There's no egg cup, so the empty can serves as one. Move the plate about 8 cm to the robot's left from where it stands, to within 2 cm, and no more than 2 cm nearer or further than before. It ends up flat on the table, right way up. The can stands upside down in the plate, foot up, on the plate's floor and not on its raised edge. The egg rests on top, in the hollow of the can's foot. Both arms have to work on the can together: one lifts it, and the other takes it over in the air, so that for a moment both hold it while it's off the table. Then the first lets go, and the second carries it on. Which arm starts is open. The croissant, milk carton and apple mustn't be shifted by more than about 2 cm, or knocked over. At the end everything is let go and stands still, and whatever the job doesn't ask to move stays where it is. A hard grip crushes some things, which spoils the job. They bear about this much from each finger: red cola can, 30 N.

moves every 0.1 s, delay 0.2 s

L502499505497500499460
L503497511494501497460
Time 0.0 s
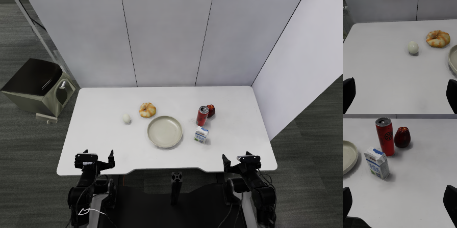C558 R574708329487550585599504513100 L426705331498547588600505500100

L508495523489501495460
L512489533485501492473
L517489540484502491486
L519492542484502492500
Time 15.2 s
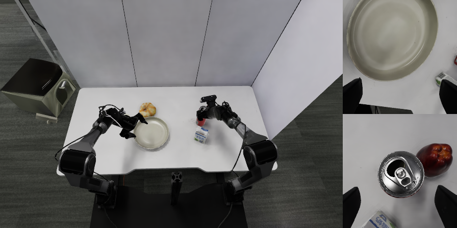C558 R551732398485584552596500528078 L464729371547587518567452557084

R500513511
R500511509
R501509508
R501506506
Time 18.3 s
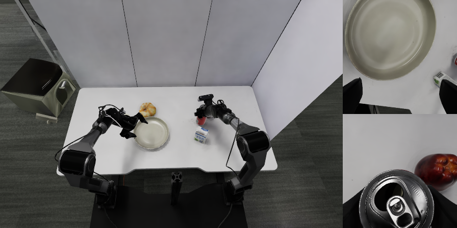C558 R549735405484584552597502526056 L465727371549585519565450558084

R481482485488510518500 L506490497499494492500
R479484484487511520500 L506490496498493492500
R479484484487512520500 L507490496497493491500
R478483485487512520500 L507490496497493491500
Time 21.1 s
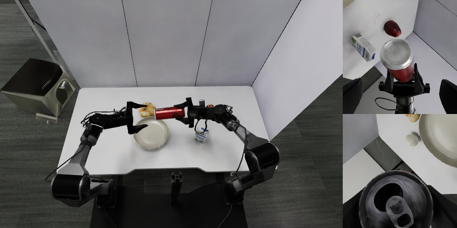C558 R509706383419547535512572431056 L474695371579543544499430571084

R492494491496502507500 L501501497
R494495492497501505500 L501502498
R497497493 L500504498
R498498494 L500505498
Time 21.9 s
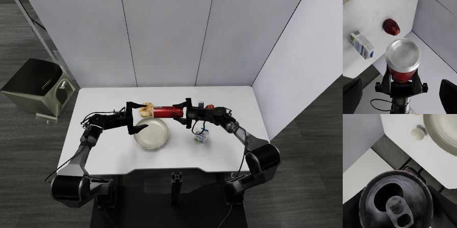C558 R507704382417542537503569428056 L474695371579542544497431572084

R499500497
R499500498
R499500498
hold
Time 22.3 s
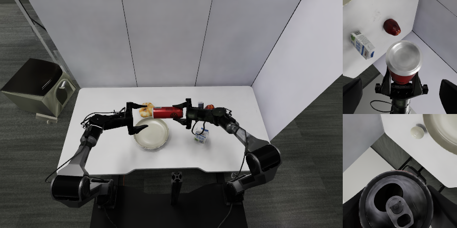C558 R507704381417542537503569428056 L474695371579542544497431572084

hold
hold
hold
L506502504500500500495
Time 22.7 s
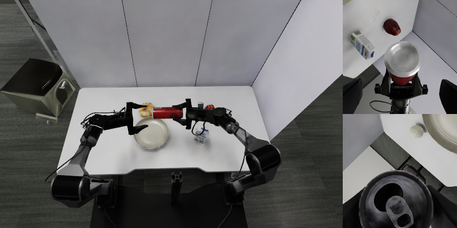C558 R507704381417542536503569427056 L474695371579542544497431572084

L511504508500501500495
L521510515500501501494
L526513520
L523510519
L520508517
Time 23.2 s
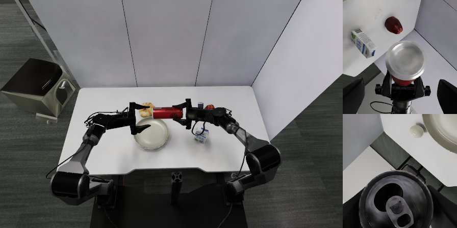C558 R507704381417542536503569427056 L478698372580543542498432573078

L518506515
L517506514
L515505512
L512504511
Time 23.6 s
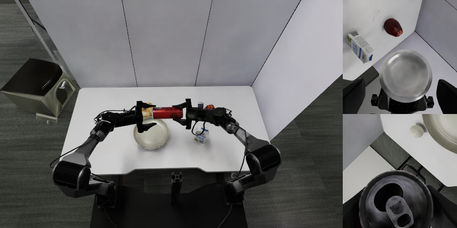C558 R507704381417542536503569427056 L484701376579543543498432573078

L509502509
L509502508
L509502508
L510502508
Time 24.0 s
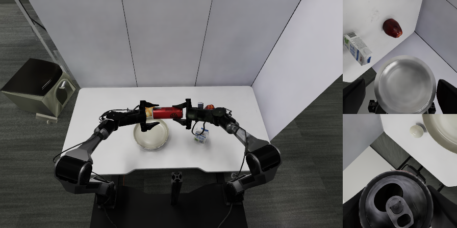C558 R507704381417542536503569427056 L488703378579543543498432573078

L509502508
L507501507502500501495
L505500506502500501495
L504500505502500501494
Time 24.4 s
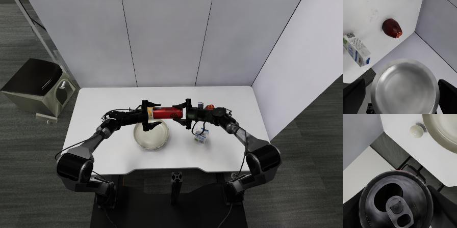C558 R507704381417542536503569427056 L490704379579543543497432573076

L503499504502501501494
L503499504502501501494
L502500503501500501494
L502500502501500501494
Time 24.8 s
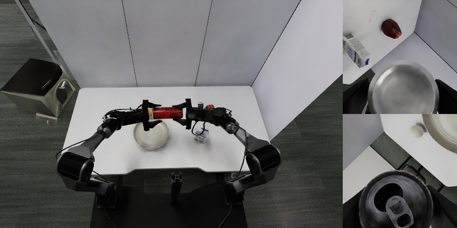C558 R507704381417542536503569427056 L490704380579543543498431573067

L501500501500500501494
L500500500500500500494
L500501500500500500494
L499500500500500500494
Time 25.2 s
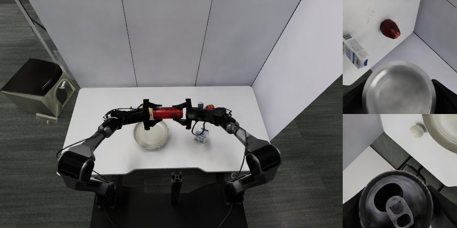C558 R507704381417542536503569427056 L491704381579543543499431572059

L499500500500500500495
L499500500500500500495
hold
L499500500500500500507
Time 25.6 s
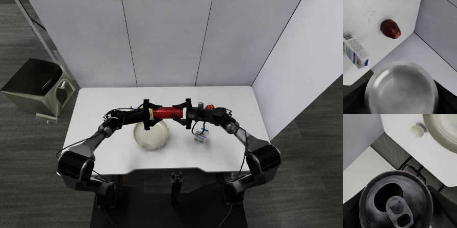C558 R507704381417542536503569428056 L491704381579543543499431572057

hold
hold
hold
R500500500500500499536
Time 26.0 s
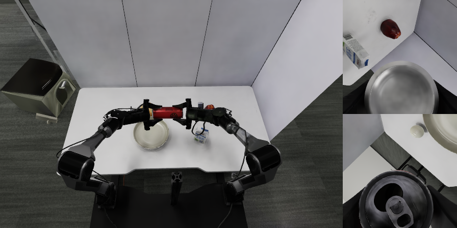C558 R507704381417542536503569428056 L491704381579543543499431572057

R500500500500500500536
R500500500500500500524
R500500501500500500505
hold
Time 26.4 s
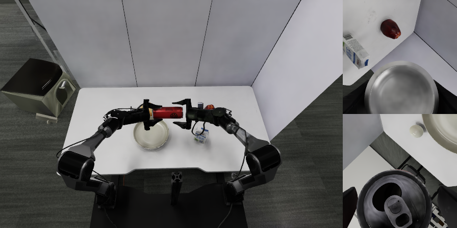C558 R507704380416542536504569428091 L491704381579543543499431572057

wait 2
R508496498
R516492494
R526487488
R534485484 L500501500
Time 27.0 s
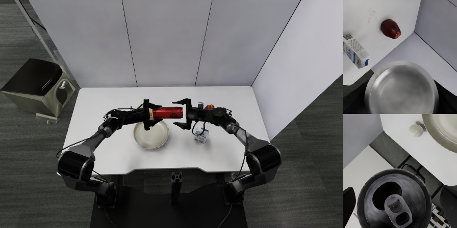C558 R508702380416542535504569428092 L491704380579543543499431572057

R534486484500500499500 L500501500501501501500
R533488479503498496500 L499504500503503505500
R531489475507497493500 L497506500506506508500
R526493471511495489500 L496509501509509512500
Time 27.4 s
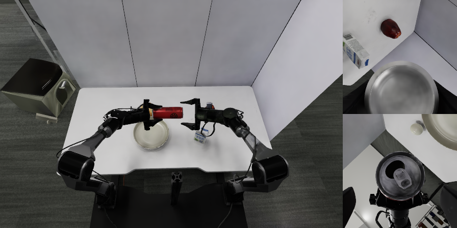C558 R519697375416541536504571429092 L491704380579544543500430571057

R521496470515494487500 L495510503512511515500
R519500471516494485500 L495511503513512517500
R518502472518493484500 L494512503514513517500
R519503473518494483500 L494512503514513517500
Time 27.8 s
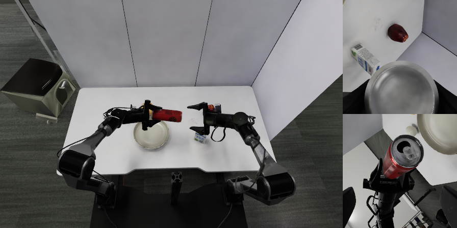C558 R526693365419546537518579441092 L489707380577551539518424562057

R519504474518494483500 L494512503514513517500
R520506476517495483500 L494511504514513517500
R521507477517495483500 L494511504514513517500
R521508479516495483500 L494512504514513517500
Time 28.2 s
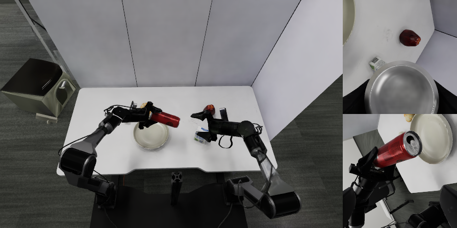C558 R531693356425552541536584460092 L487711381572559536541422547057

R520508480516496484500 L494512503514513517500
R516506487512497488500 L494511503514513517500
R511505492508499491500 L496511503515513517500
R507503497505500495500 L496510504515513517500
